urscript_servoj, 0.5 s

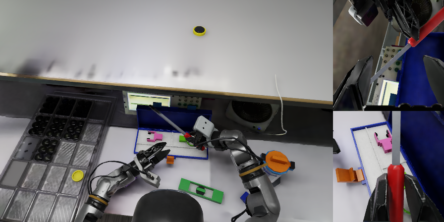R joints -58 -40 31 16 28 33 54, 378 -38 107, 32 74 -59, 94 -34 7, 18. L joints -17 37 -16 1 49 -38 9, 317 41 124, 59 -78 22, 8 -21 -97, 56. Camera -23 10 820, 57 5 -82, 10 -99 1
servoj([-1.0162, -0.6948, 0.5413, 0.2831, 0.4887, 0.5790, 0.9386]) # right
rq_move(199) # right
servoj([-0.3015, 0.6534, -0.2764, 0.0180, 0.8575, -0.6574, 0.1575]) # left
rq_move(82) # left

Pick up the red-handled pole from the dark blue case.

servoj([-0.8952, -0.5717, 0.2332, 0.2520, 0.7934, 0.9268, 0.7074]) # right
rq_move(255) # right
servoj([-0.3032, 0.6523, -0.2766, 0.0169, 0.8576, -0.6574, 0.1575]) # left
rq_move(79) # left
